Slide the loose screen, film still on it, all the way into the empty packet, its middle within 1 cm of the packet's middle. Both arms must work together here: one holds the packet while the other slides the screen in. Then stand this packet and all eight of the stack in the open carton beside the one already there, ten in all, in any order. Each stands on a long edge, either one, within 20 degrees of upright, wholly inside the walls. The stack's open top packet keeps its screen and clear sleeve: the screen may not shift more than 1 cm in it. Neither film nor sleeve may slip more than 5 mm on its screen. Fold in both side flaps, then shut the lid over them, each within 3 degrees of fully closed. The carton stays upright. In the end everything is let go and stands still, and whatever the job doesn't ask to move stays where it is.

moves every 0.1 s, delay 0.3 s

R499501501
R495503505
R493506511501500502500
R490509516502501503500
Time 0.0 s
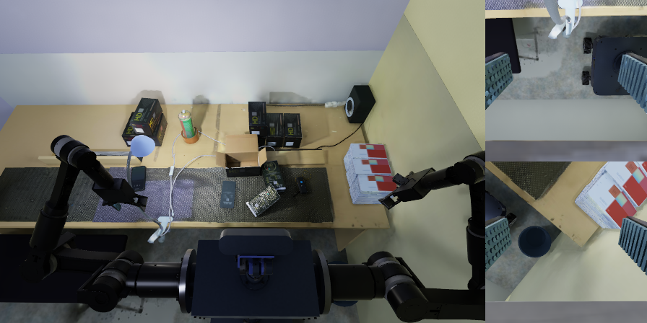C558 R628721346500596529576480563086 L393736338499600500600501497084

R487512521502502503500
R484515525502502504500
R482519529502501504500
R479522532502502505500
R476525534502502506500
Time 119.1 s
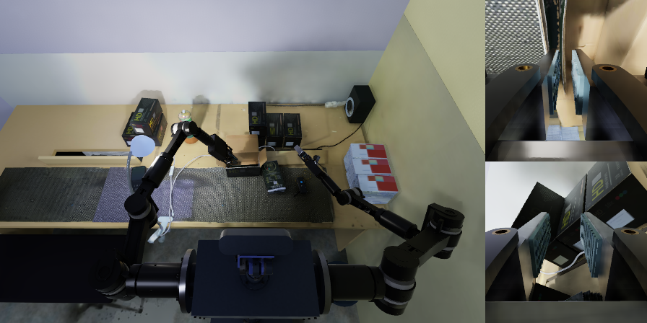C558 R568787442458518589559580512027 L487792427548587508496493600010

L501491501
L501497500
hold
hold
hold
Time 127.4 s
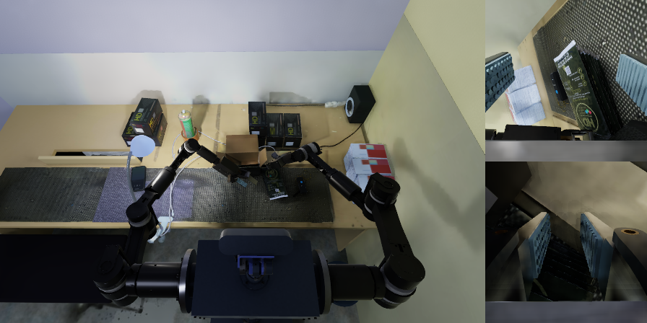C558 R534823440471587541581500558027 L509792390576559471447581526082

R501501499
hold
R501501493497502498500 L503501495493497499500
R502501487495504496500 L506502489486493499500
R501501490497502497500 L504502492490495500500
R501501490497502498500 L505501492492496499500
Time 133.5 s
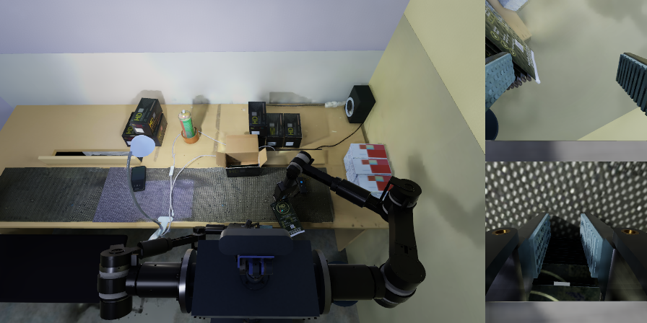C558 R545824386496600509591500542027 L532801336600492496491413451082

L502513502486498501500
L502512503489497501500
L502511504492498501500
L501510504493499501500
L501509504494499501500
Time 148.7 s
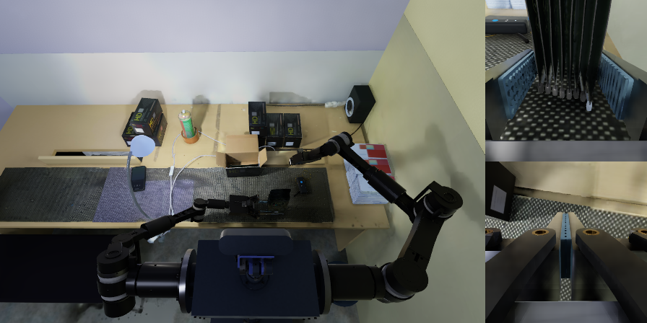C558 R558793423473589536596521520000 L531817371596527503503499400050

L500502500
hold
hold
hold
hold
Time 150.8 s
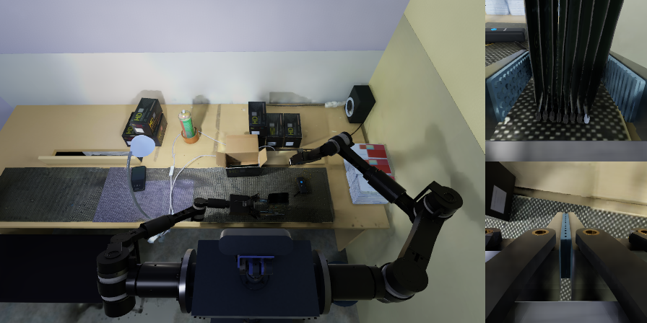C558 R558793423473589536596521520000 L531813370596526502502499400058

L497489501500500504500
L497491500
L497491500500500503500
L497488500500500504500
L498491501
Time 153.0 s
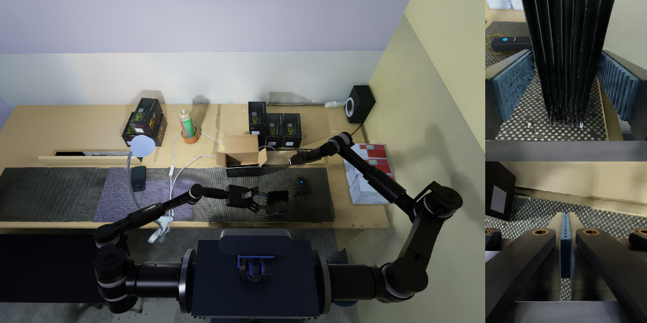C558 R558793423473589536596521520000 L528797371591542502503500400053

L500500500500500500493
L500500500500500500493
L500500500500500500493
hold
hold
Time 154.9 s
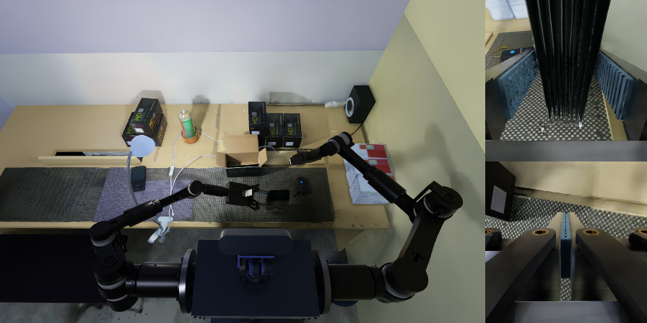C558 R558793423473589536596521520000 L528790370589546504498514401050

L502494501517507505490
L502494502517507505490
L501494502516508505490
L501494503516509505490
L501494503516509506490
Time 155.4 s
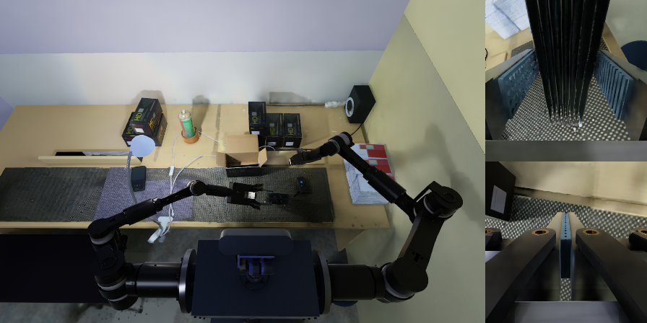C558 R558793423473589536596521520000 L529787371585551510483546413050

L500494504515509507490
L500494504514509507490
L500493505515510507490
L499493505514511508490
L498493506513511508490
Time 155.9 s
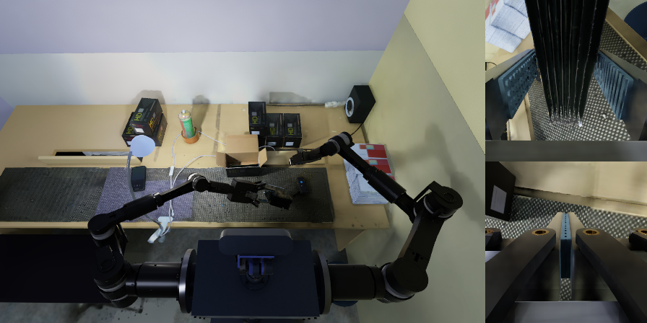C558 R558793423473589536596521520000 L529784372582557511465564431050

L498493506513511508490
L498493506512511508490
L498493507512511509490
L497493508512511509490
L497493508511512509490
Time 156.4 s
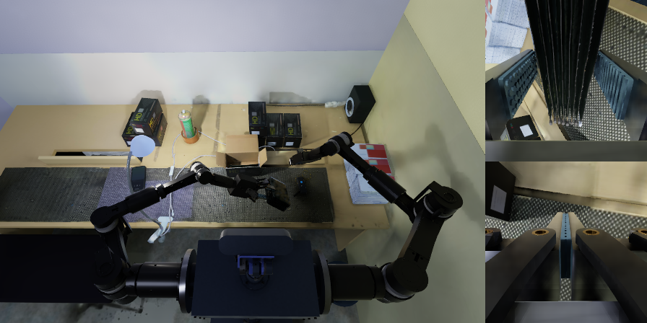C558 R558793423473589536596521520000 L528781375574566510442571461050

L496493507510512509490
L496492507511512509490
L496492508511513509490
L495492509510513509490
L494492509509513509490
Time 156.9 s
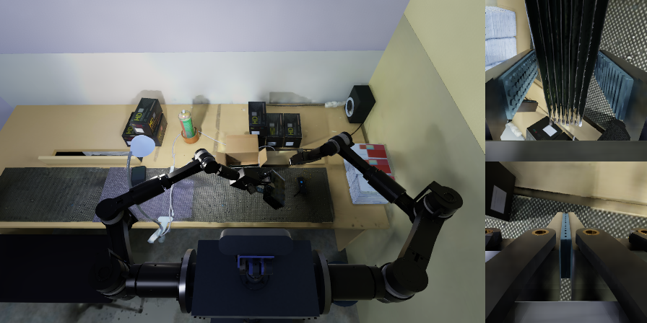C558 R558793423473589536596521520000 L526777379564576510425565491050

L493492509509513509490
L493491508508512508490
L496494506505508505490
L496494506505508504490
L493493507506511505490
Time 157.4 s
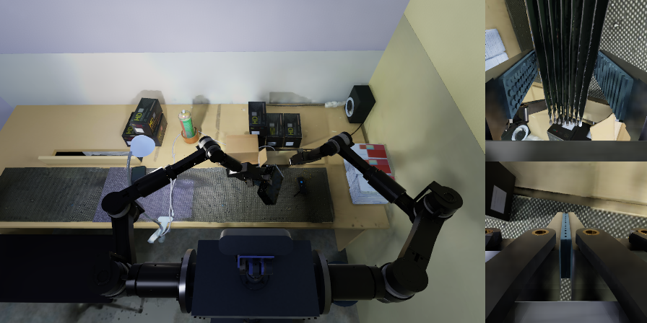C558 R558793423473589536596521520000 L522773384553584509417551522050

L494493507505509504490
L494494507505508503490
L492494508505510503490
L492493508505511504490
L492493508504510503490
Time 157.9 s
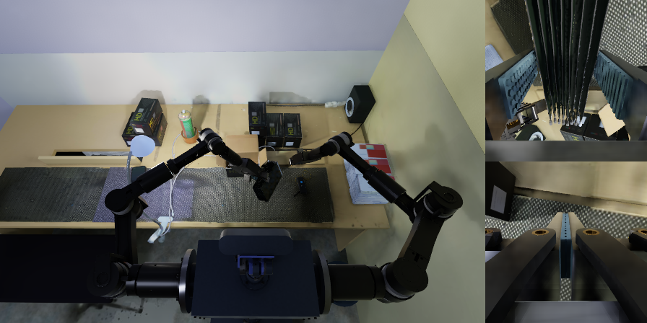C558 R558793423473589536596521520000 L519770388549587509418541540050

L492493508504510503490
L491493509505510503490
L495495505503506501490
L494496505502506501490
L492494508504509502490
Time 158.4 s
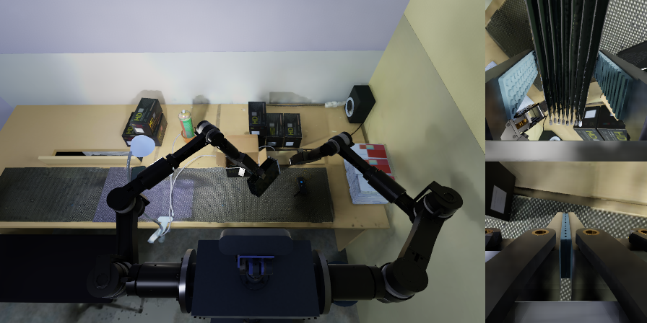C558 R558793423473589536596521520000 L514767392545589508426532560050

L491493509504510502490
L494495506503507501490
L494496506503506501490
L492495508504509501490
L490495509504510502490
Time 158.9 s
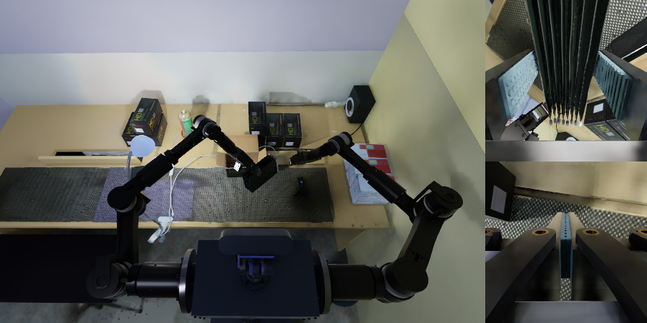C558 R558793423473589536596521520000 L510764396544590507435526571050

L493496507502507501490
L494497507502506501490
L492496509504508501490
L491496509504509501490
L492497507503507501490
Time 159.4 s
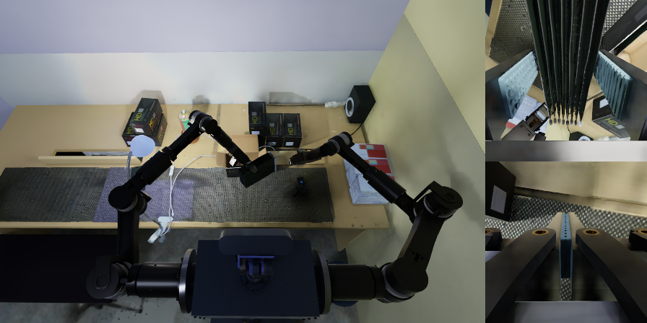C558 R558793423473589536596521520000 L507763399543590505446521581050

L493498508503507501490
L492498510504508502490
L491498510504508502490
L492499509504508501490
L492501510503507501490
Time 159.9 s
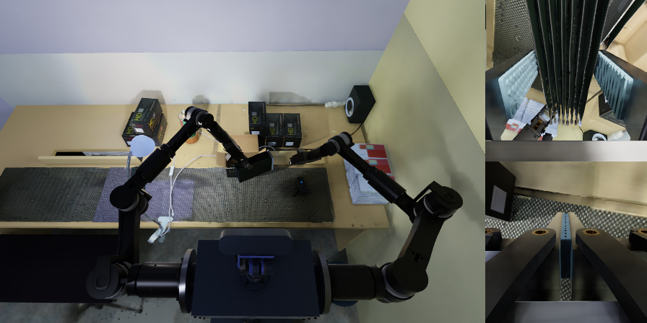C558 R558793423473589536596521520000 L502761405541591505460513591050

L492502511503506502490
L492502511504506502490
L492502511504507502490
L494501508503505501490
L496503508503504501490
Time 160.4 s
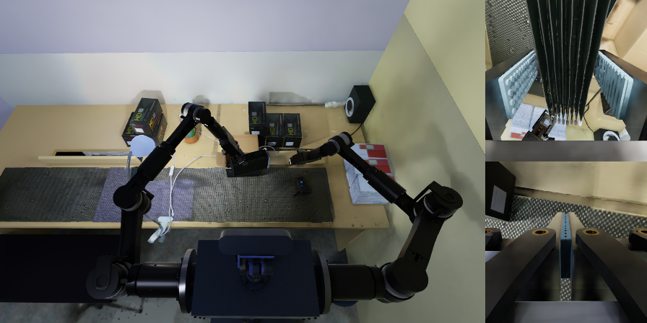C558 R558793423473589536596521520000 L497762410539592506473505596050

L495504511504505502490
L494505512504504502490
L494505512503504502490
L494505512503505502490
L496506511504504502490
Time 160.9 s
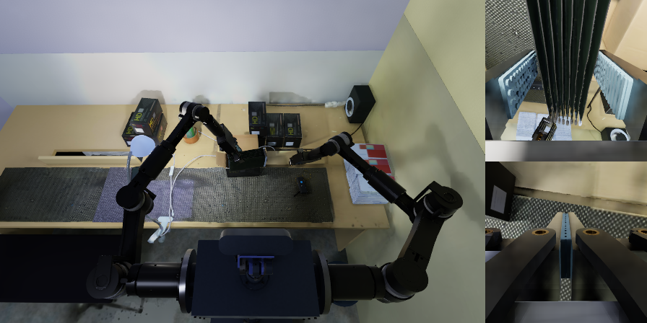C558 R558793423473589536596521520000 L494763415537593509482497598050

L497506511504503502490
L498505511503503502490
L498505510503502502490
L498504508502502501490
L498504507502502501490
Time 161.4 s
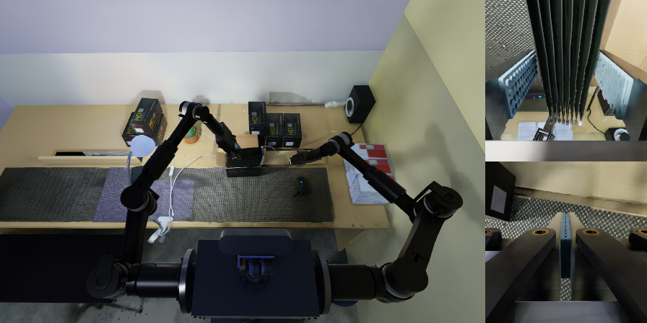C558 R558793423473589536596521520000 L492766421534593512489491599050

L499503505
L499503506502501501490
L499503506
L499503505502501501490
L500503504
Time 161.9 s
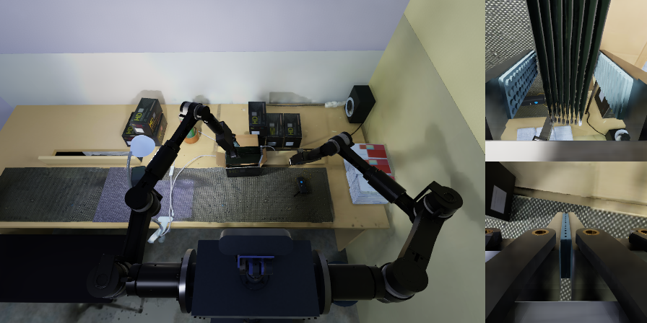C558 R558793423473589536596521520000 L491768425532593515493487599050

L500503504501501500490
L500502504501501500490
L499502504
L500502503501501501490
L500501503
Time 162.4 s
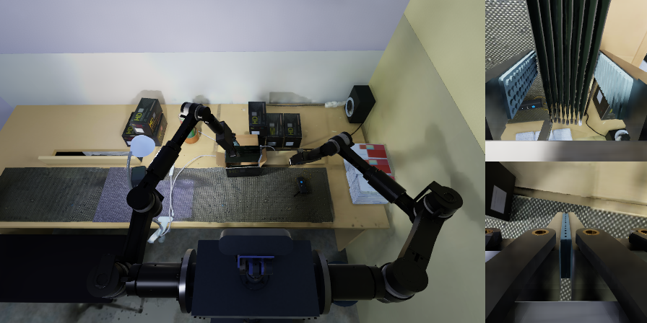C558 R558793423473589536596521520000 L490770427532593517494484599050

L500501503
L499501503501500500490
L500501502
L500501502501501500490
L500501502
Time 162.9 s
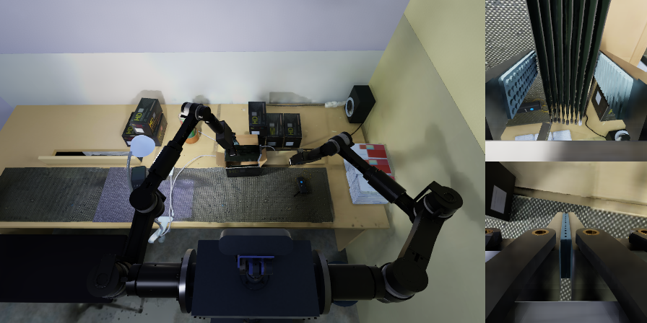C558 R558793423473589536596521520000 L490771429531593518496483598050

L500501502
L500501502501500501490
L500501502
L500501502
L500501502501501500490
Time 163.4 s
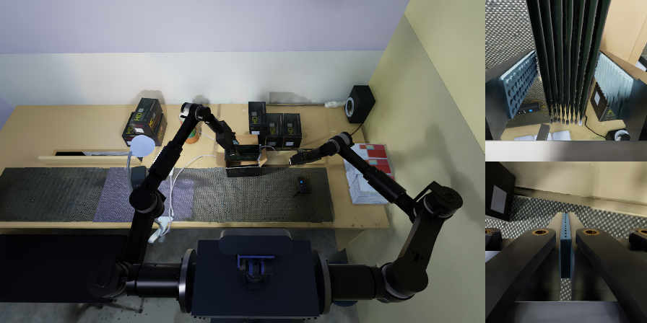C558 R558793423473589536596521520000 L489771430530593519496481598050

L500501503
L500501502
hold
hold
hold
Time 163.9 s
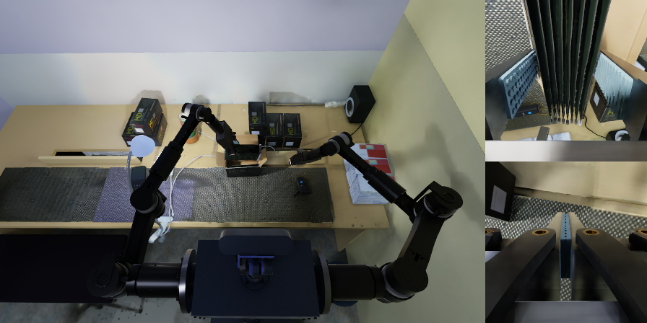C558 R558793423473589536596521520000 L489772431530593520497480598050

hold
L499503500
L498506500
L500509499500500501490
L501510499500499502490
L502510499
L503509500501500502490
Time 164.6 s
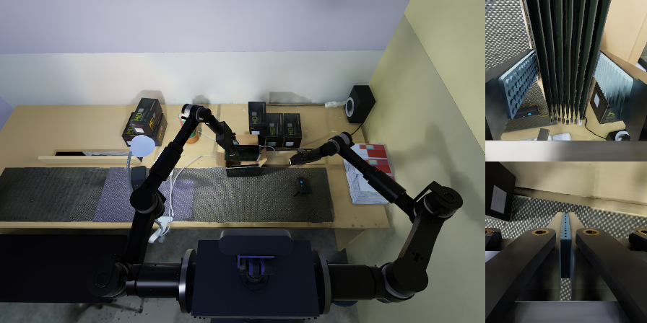C558 R558793423473589536596521520000 L489774432530593520497480598050

L502510500
L502511500
L503508500
L505504499
L505501499
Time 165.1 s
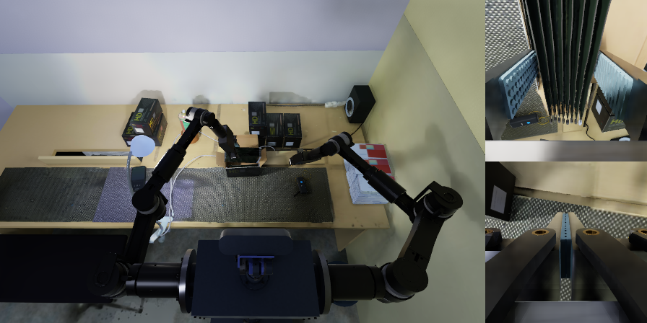C558 R558793423473589536596521520000 L490779431527594521498479598050

L505500500
L502502501500500498490
L499504501499501496490
L495504503499501495490
L497504502498501495490
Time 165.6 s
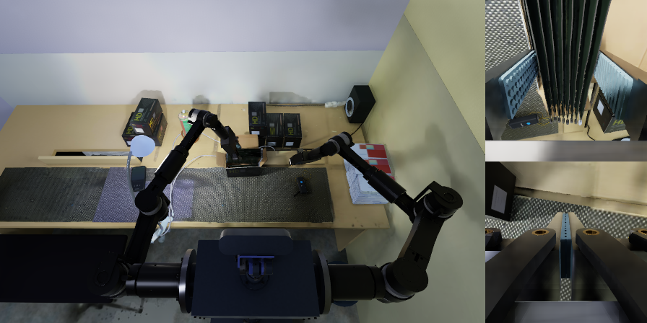C558 R558793423473589536596521520000 L493780431528594521497479598050

L495505503498501495490
L496506502498501494490
L495507502499500494490
L496507502499500495490
L496508502499501496490
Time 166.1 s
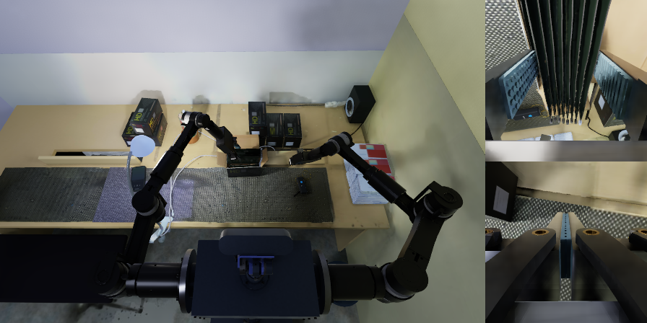C558 R558793423473589536596521520000 L491783432537591517498482598050

L496510501499500496490
L497511500499500497490
L496512501
L499512500
L500512500
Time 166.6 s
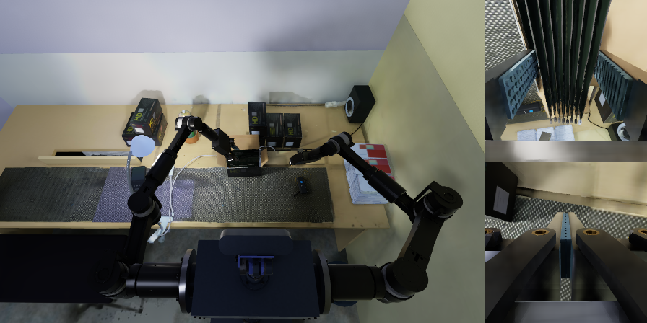C558 R558793423473589536596521520000 L488788433544588515497484599050

L500507500
L500507499
L500508500
L499508500
L500507500
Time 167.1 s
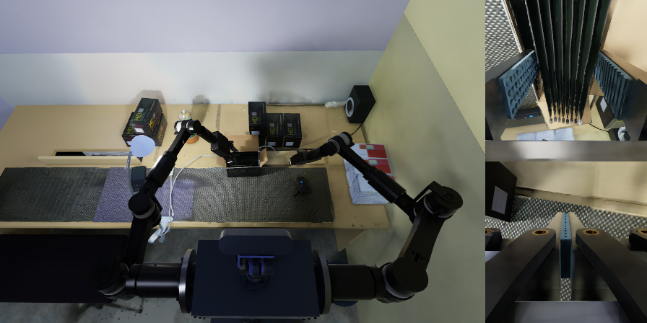C558 R558793423473589536596521520000 L488792433545588515497485599050

L500508500
L500507500
L500506500
L501505499
L500505499
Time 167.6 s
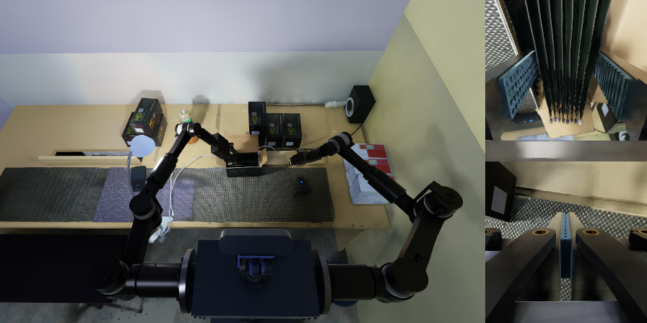C558 R558793423473589536596521520000 L488796433545588515497485599050

L500504500
L500504500
L500504500
L500504500
L500502500
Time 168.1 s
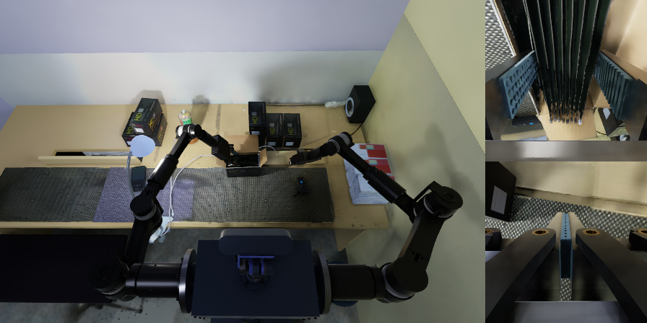C558 R558793423473589536596521520000 L488799433545588515497485599050

L500502500
L500502500
L501502500
L500503500
L500503499
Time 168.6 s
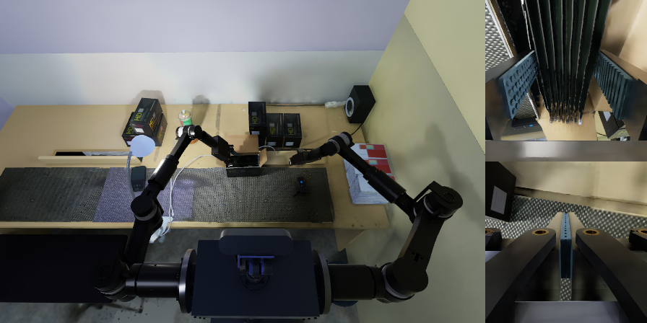C558 R558793423473589536596521520000 L488800433545588515497485599050

L500502499
L500502500501500500490
L500503500
L500503500
L500503500
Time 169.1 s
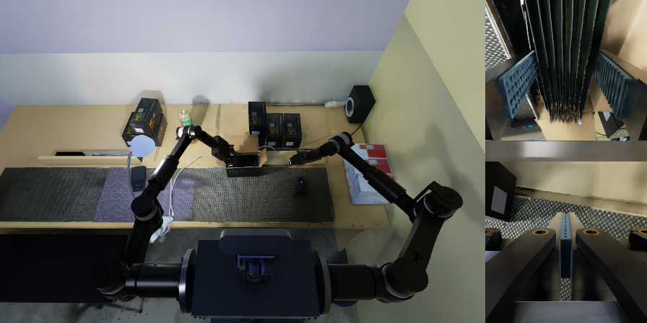C558 R558793423473589536596521520000 L488800433545588516497483599050

L500503499
L500502499
L499502499
L499502499
L499502499
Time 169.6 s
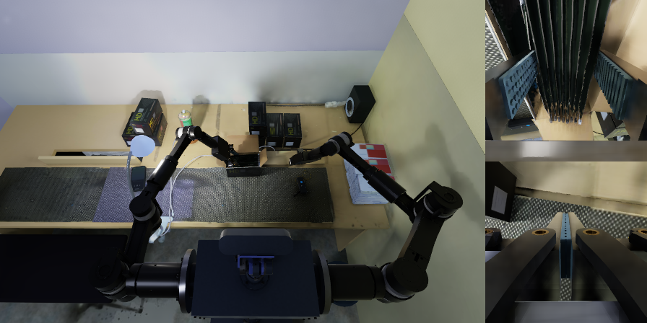C558 R558793423473589536596521520000 L488800434545587517496483598050

L499502500
L499502500
L500502499
L500502499
hold
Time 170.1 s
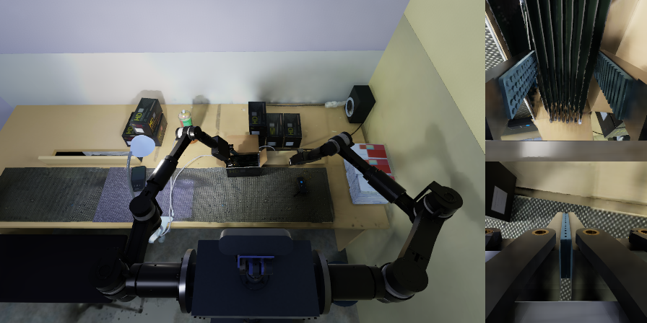C558 R558793423473589536596521520000 L488800434545587517496483598050

L499502499
L499502499
L500502499
L500502499
L500502499500501500514
L499502499500501500510
L500502499500501500507
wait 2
